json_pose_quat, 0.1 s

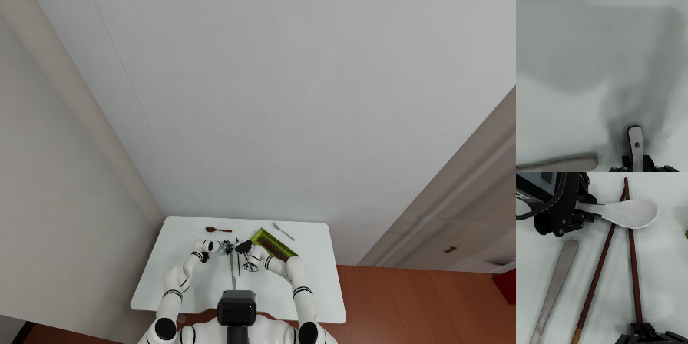R 406 -6 12, 24 12 -96, 48 -88 1, 6. L 511 117 17, 37 -28 -88, 91 29 29, 15. Camera -73 -64 1306, 70 1 -72, 1 -100 0
{"right": {"position": [0.406, -0.006, 0.012], "rotation": [0.030, -0.960, -0.247, -0.132], "gripper": 0.006}, "left": {"position": [0.511, 0.117, 0.017], "rotation": [0.242, 0.597, 0.765, 0.003], "gripper": 0.015}}

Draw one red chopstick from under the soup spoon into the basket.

{"right": {"position": [0.385, -0.017, 0.014], "rotation": [0.032, -0.959, -0.250, -0.128], "gripper": 0.000}, "left": {"position": [0.510, 0.118, 0.016], "rotation": [0.241, 0.597, 0.765, 0.003], "gripper": 0.009}}
